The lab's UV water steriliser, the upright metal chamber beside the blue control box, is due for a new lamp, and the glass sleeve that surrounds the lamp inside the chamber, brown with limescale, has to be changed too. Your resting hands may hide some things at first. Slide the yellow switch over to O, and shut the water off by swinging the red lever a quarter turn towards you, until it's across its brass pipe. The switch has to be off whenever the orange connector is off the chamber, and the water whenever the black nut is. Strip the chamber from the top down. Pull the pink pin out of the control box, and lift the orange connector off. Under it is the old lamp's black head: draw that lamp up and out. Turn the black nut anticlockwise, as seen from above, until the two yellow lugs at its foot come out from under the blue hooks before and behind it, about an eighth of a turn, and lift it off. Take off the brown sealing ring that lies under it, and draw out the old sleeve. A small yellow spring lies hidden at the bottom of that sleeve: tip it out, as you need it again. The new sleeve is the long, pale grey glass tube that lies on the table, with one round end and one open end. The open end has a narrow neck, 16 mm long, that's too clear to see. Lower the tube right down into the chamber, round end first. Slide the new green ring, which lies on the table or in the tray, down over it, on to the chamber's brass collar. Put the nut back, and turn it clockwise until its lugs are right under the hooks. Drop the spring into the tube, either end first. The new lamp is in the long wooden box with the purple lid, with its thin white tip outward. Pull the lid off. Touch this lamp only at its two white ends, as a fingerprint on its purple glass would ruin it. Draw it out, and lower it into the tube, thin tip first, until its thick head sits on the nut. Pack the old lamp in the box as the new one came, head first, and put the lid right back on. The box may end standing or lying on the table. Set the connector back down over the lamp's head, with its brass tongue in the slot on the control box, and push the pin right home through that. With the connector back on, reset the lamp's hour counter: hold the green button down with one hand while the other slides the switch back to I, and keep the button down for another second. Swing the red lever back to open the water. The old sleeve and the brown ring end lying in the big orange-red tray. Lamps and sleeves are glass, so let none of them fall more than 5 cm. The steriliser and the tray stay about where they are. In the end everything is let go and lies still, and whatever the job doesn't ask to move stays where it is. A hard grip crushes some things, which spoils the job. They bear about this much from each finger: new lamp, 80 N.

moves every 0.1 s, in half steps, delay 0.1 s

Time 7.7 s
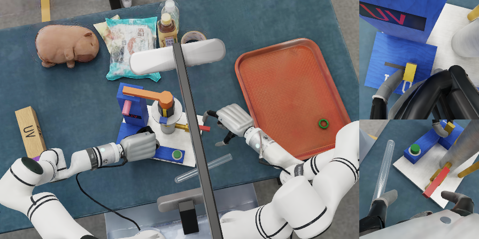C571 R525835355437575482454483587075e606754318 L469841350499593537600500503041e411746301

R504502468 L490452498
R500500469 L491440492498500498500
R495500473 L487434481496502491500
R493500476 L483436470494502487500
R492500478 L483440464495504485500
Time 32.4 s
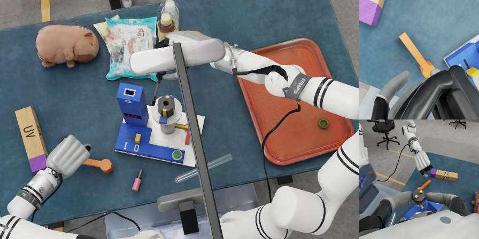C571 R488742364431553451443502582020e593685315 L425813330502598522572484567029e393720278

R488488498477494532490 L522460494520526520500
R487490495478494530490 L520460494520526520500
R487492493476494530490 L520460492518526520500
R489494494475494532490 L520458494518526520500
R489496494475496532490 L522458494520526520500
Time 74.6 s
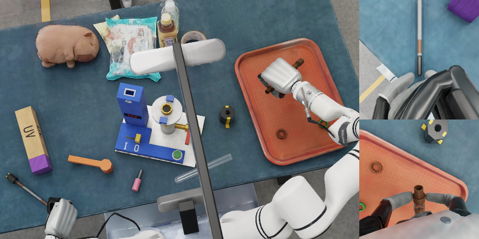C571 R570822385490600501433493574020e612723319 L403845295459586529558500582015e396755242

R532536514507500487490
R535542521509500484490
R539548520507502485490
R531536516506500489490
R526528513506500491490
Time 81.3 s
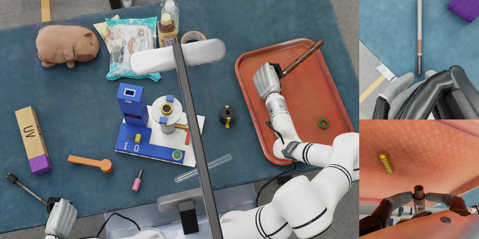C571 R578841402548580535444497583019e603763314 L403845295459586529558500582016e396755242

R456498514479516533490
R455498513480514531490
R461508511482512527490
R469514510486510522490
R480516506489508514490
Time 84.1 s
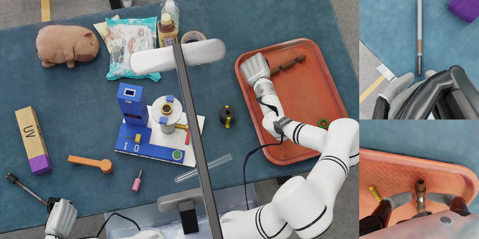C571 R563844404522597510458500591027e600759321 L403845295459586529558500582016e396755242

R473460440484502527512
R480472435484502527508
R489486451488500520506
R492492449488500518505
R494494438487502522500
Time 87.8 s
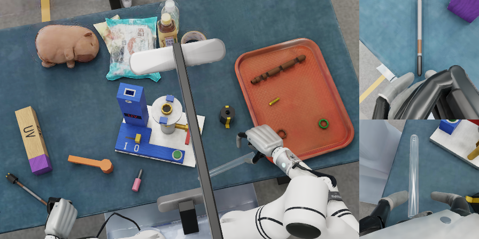C571 R551840339453586480461500592037e609765255 L403845295459586529558500582016e396755242

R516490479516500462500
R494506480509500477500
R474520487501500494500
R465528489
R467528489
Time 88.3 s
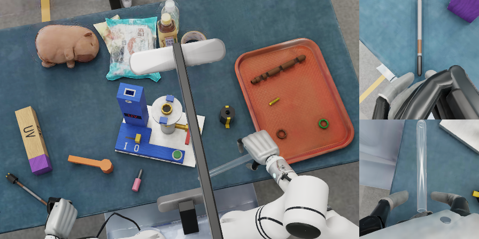C571 R550841335468594486461500592037e612761255 L403845295459586529558500582016e396755242

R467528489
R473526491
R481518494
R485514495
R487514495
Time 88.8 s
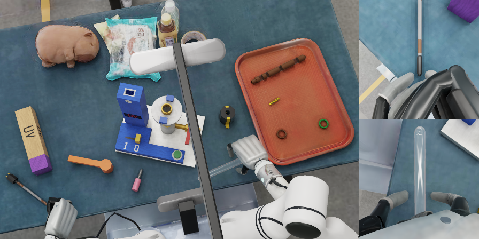C571 R543847333468594486461500592037e607767254 L403845295459586529558500582016e396755242

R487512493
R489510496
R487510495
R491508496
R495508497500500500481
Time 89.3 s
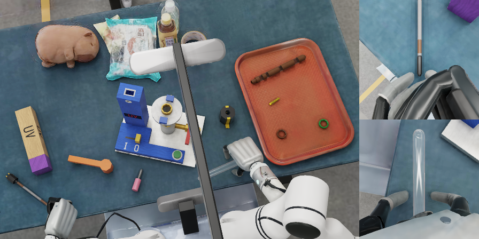C571 R540850332469594486461500592037e604770253 L403845295459586529558500582016e396755242

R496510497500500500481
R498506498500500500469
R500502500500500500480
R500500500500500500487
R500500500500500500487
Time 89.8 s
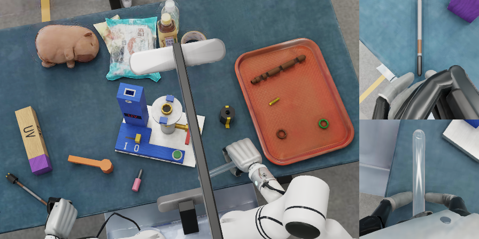C571 R540851332468594486461500592017e603770253 L403845295459586529558500582016e395754243

R500500500500500500487
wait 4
R498472502502498500490 L515480517497502495509
R495446503 L528462532491506492509
R478424520513488498490 L545440552488508487517
R460416535523480498490 L553430560485510485514
R453418544529474498490 L559424565485512483515
R457426542529472496490 L557424564483510484510
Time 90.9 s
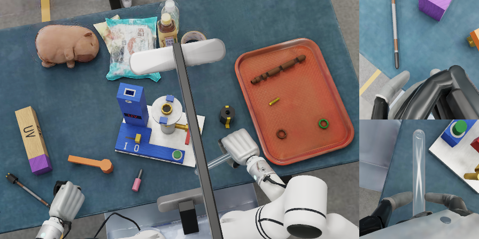C571 R535835337470595494452491587017e610766260 L413833306469592523562502578031e390738253

R461432543529472496490 L557424564483510484508
R463434542529472496490 L559422565485512485505
R466438540529472496490 L557424564486512487505
R468438538530472494490 L559424565486512487500
R470438537530472492490 L559422563486512489500
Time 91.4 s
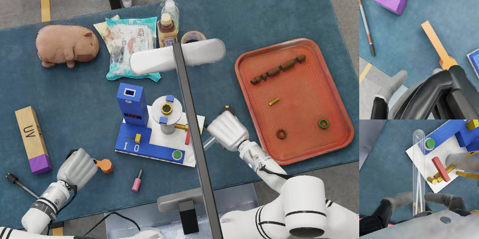C571 R525819347473596511432473569017e613766270 L428814321485598510569503572037e392712269

R473436535528472493490 L557422564486512489500
R475438532528472491490 L557422564486512489500
R477438532531472490490 L557422564487514491500
R476436528533474490490 L557422564489512492500
R478436528535474489490 L554422566489512492500
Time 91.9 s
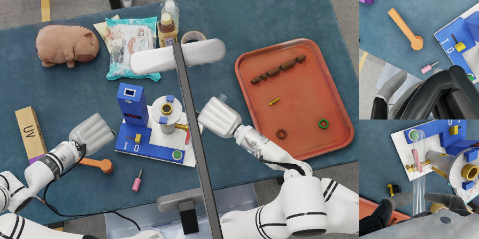C571 R518803355474593528417464544017e616763280 L443795336500600494575504566037e405692276

R477436526535474487490e522428596 L554422566489512492500
R477436524533476488490 L554422568491514492500
R478446516528480491490 L546434556493512495500
R481456513526484491490 L540446547495510495500
R484466511522486490490 L539452540493508495500
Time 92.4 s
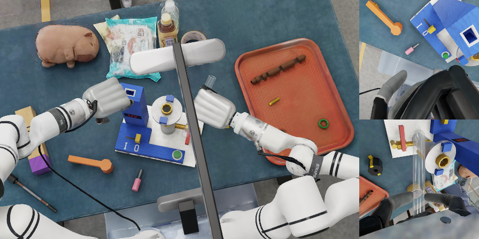C571 R512788360475584548408464515017e620747300 L458776351510598481580503559037e416683282

R490476508513492494490 L524472525496506497500
R488476508515492495490 L526470525498508498500
R484472507520490494490 L533462529491506494500
R480466508524488493490 L541450541493508493500
R489478506515492495490 L524472525496506497500
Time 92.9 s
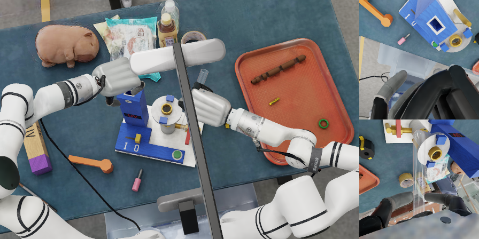C571 R509782362475579557405468503017e619743305 L466767358515596475583502556037e421683288

R489480506515494495490 L524472525496506497500
R484478507520492494490 L533462531491506494500
R477472504524490493490 L541450541491508492500
R485482503515494495490 L526472523497506495500
R482484500517492495490 L526472523497504495500
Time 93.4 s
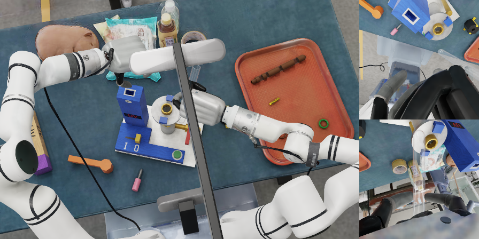C571 R505776363475570567404474491017e617742309 L474757366519593468585500552037e428686296

R475480501526490493490 L533462529491504494500
R477482502522492492490 L531464531495506495500
R471486500524492493490 L514486513
R464484499533490490490
R462490497533490490490
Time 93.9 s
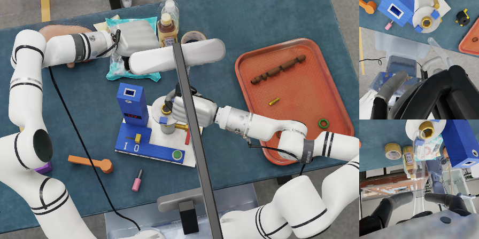C571 R499773363474557578403483480017e615744312 L479751371522591464586499550037e431689302

R466494497528492491490
R472496498524492494490
R484496499513496498490
R490504498509498498490
R490508498509498496490
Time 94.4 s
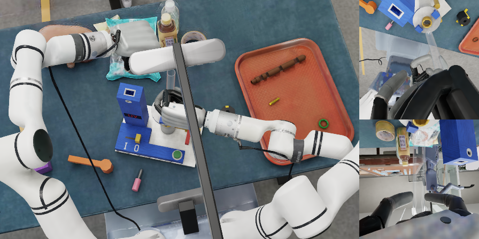C571 R493772363472542586404493472017e611750315 L479751370522591464587499550037e431689302

R490510500509498496490
R488510500511496498490
R486510497511496498490
R488508498509498498490
R492504498
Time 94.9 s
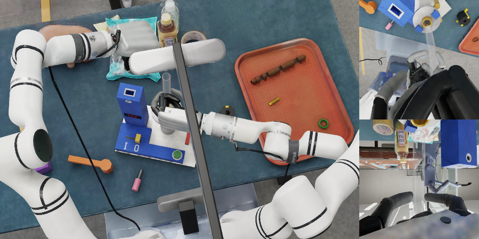C571 R490774363471535589405498470017e609752316 L479751370522591463587500550037e431689302

hold
hold
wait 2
R500504498504498499490
R501512496
R502512498505500497490
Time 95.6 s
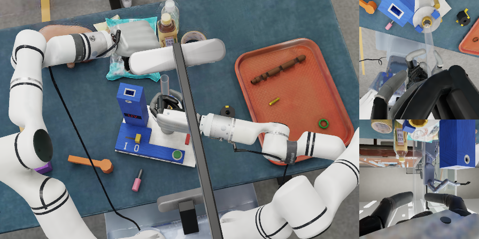C571 R490775362471534590405499469017e608753316 L479751370522591463587500550037e431689302

R502512500
R502514500
R502512500
R500512500
R500514500
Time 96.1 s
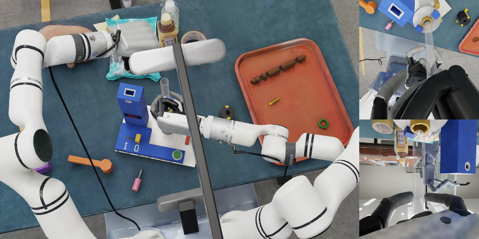C571 R490778362471533590405501469017e608754316 L479751370522591463587500550037e431689302

R502512500
R502512500
R500512500
R500514500
R502514502
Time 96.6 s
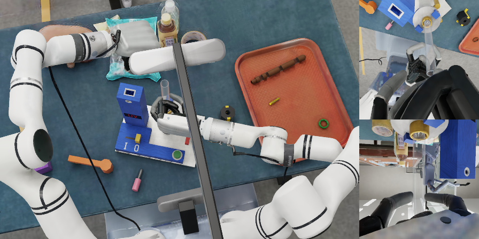C571 R490781362471533590405501470017e607756316 L479751370522591463587500550037e431689302

R500514502
R500512502
R500510502
R500510500
R500508500
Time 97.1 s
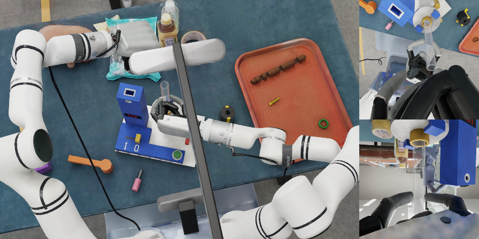C571 R490785362472533590405501470017e606756316 L479751370522591463587500550037e431689302

hold
hold
hold
L515522497
L532544494
L538550485
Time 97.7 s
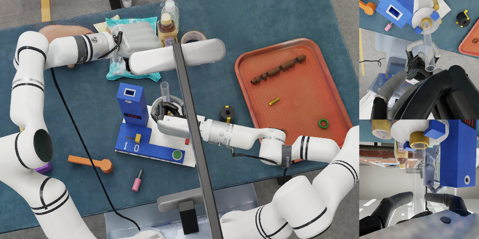C571 R489785362472533590405501470017e606757316 L480754370521591464587500550037e432689302

L534540484
L525532487
L520524492
L513514494498500498500
L510510492
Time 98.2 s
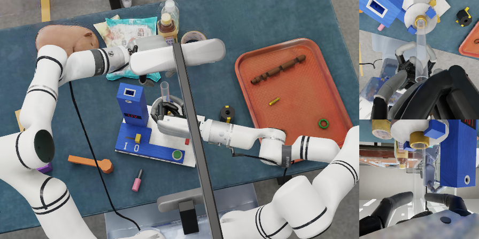C571 R489785362472533590405501470017e606757316 L487763367521591463587500550037e432689302

L508510489
L506510489
L506508491
L504508491
L504506493
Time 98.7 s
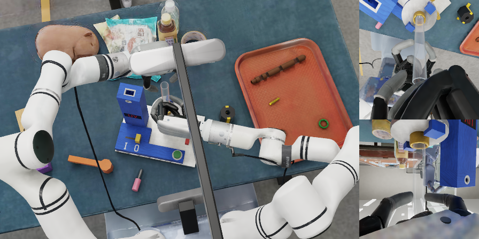C571 R489785362472533590405501470017e606757316 L489765365522590463587500549037e432689302

L501504496500498500481
L500506498500498500481
L500504500500500500469
L500500500500500500480
L498500502500500500485
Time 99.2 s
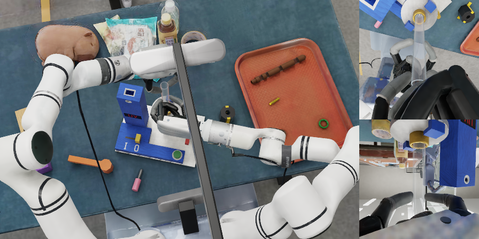C571 R489785362471532590405501469017e606757316 L490767364522590462587500550019e432689301

L498500502500500500485
L498500500500500500485
hold
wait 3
R502500500500500500531
R502500502500500500531
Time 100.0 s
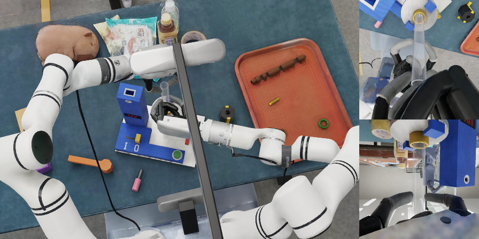C571 R489785362471532590405501469018e606757316 L490767364522590462587500549019e432689301

R502500502500500500521
R500500500500500500506
hold
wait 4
R507490477
R513484456
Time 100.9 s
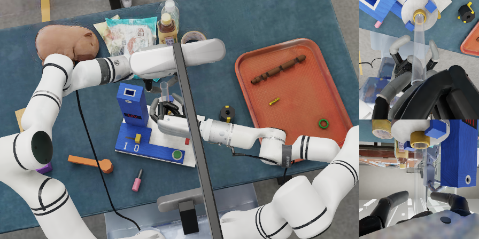C571 R490785362472532590405501470037e607757315 L490767364522590462587500550019e432689301

R537492458495506503505
R559506471491512502505
R548512485494510501500
R547516497493512503505 L502514500
R558522503493516503505 L502528500
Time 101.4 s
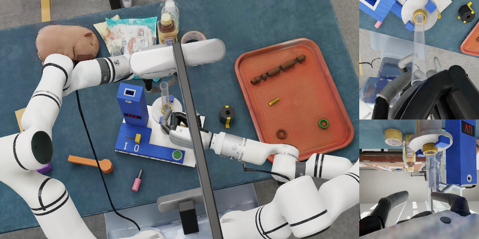C571 R499785354476536590403498476037e614757303 L490767364522590463587500549019e431689301

R570530506491518502500 L500538500
R546518505494512501500 L502524500
R546520505494512501505 L502528498
R558524505491516504505 L502540498
R572532508489520504500 L502550498
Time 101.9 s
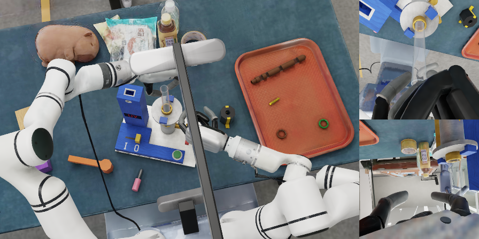C571 R513790355487542590401494488038e619755294 L489774364521591463587500549019e431692304

R546520505494512501500 L502532498
R546520505494512501505 L502532498
R558524505491516502505 L502540498
R572532508489518502505 L503550496
R546520505493512503500 L504530499
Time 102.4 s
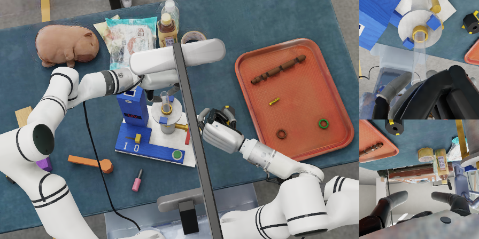C571 R527796357498549587400491502039e621752287 L489785364521591463587500549019e429698307

R546520505494512501505 L504532499500500500490
R558524505491516502505 L502540500
R574532508489518502500 L502550498
R548520505493512503500 L502530500
R548518505494512501505 L502526500
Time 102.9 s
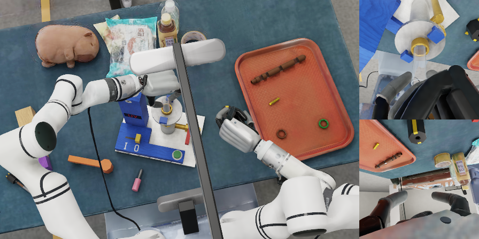C571 R540801359507555583402489515040e623749282 L490794363520591463587500549019e428705310

R558524505491516504505 L502530500
R572532506489520502500 L502538498
R546520503494512501500 L502524500
R548520503493512503505 L502514500
R560524506491516502505 L502512500
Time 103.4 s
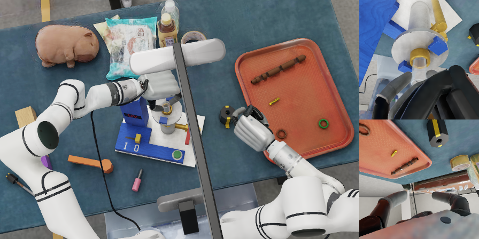C571 R553807360515561578405487528041e623747278 L490801363520591463587500549019e428710312

R574530507489520502500 L502514500
R546518505494512501500 L502508500
R548518505494512501505 L502504502
R560522508491516502505 L502504500
R576528509491520502500 L500506500
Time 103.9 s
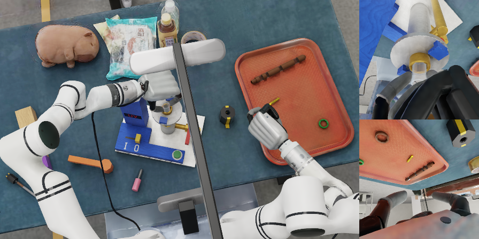C571 R566812361522567571409488540043e624746276 L490803364520591463587500549019e428712312

R548518505496512501500
R548518505494512501505 L502502500500498500529
R558522507491516504505 L502500500500498500529
R574528508489518502500 L500500500500500500520
R548516505494512501500 L500498500500500500507
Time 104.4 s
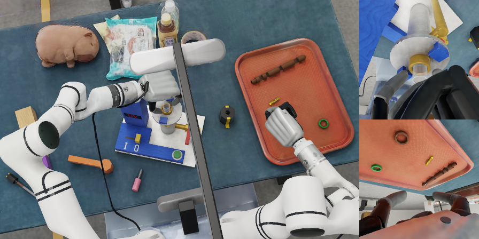C571 R580819363529573562416489553044e624745275 L490804364521591463587500549035e428712312

R548516505496512501505
R560522506491516502505
R574528508489520502500
R546516505494512501500
R546518505494512501505
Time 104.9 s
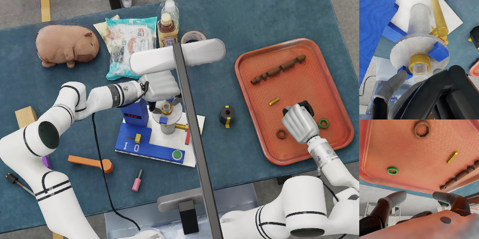C571 R594824364535578552424491564044e624745275 L490804363521591463587500549037e428712312

R558522507491514502505
R573526510491518502500
R547516507496512501500
R546516507494512501505e501498516
R551522508491514504505e502498521
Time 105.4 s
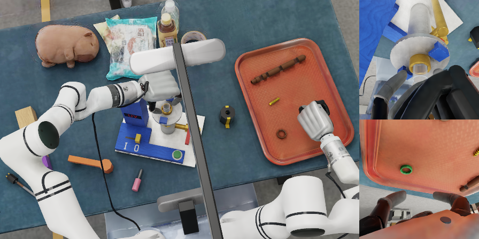C571 R608830366538582542433494574045e624745277 L490803363521591463587500549037e427712312

R560522508491514502500
R548518505494512501500
R538516503494510499505
R530514504496508501505
R524510505498506502500
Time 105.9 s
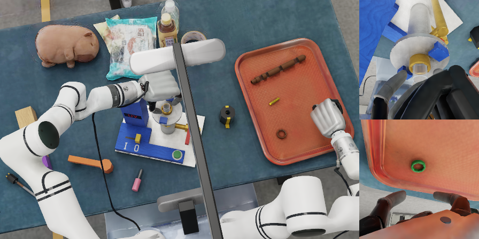C571 R619834367541585532441497581047e624745280 L490803363521591463587500549037e428712312

R520508504498506500500
R516508501
R514506503498504502500
R514504503
R514506503498504502500
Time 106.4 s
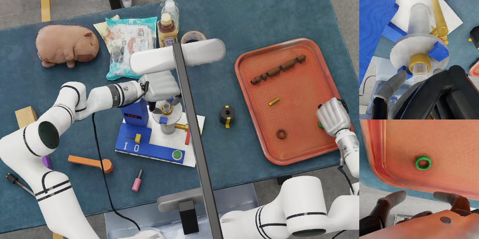C571 R623836367541586530444498583047e624746281 L490803363521591463587500549037e428712312

R516506501
R508504502
hold
hold
hold
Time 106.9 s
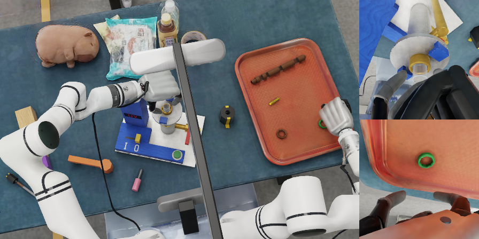C571 R625837368542587528446499584047e623747282 L490803363521591463587500549037e428712312

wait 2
R486510497
R473520493
R462528488
R466528487
R475520491
R486520497
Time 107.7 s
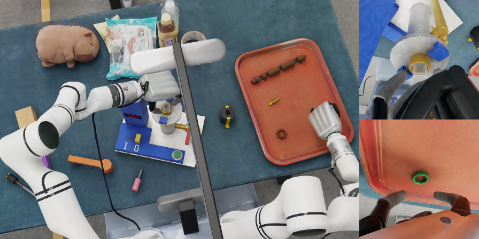C571 R618842366541586529445499583047e622752280 L490803363521591463587500549037e428712312

R492520498
R494520499
R494514501
R500512502498500500500
R504512503
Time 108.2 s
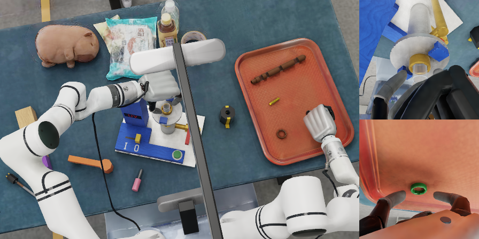C571 R616846365541587528445499584047e620756280 L490803363521591463587500549037e428712312

R507514504
R505514503
R505510503
R502506502
hold
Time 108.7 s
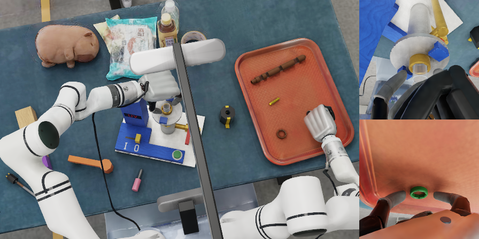C571 R617849366541587527446500584047e619758282 L490803363521591463587500549037e428712312

hold
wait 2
R500502500
R500504500
hold
hold
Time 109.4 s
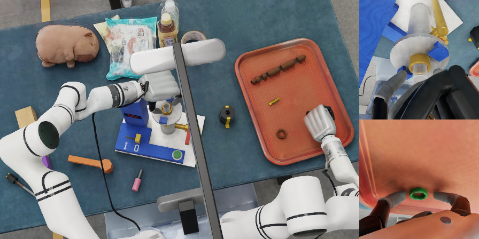C571 R617850366542587527445500584047e619758282 L490803363521591463587500549037e428712312

hold
hold
hold
R500504500
hold
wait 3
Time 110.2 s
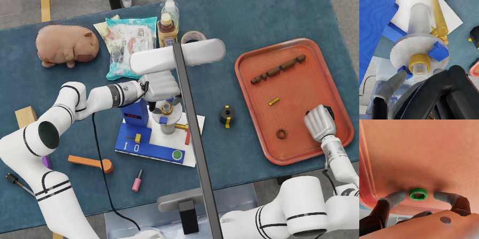C571 R617850366541587528445499584047e618759282 L490803363521591463587500549037e428712312

R500500498500500500493
R502500498500502498493
R502502500500502498486
R502504500500502502488
R502502498500500502464
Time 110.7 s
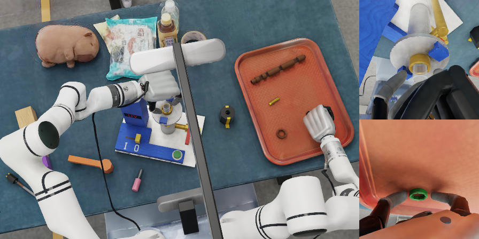C571 R617850367542586528446499584037e618759282 L490803363521591463587500549037e428712312

R502500500500500500469
R500500500500500498475
R502500500500500498475
R500500498500500500475
hold
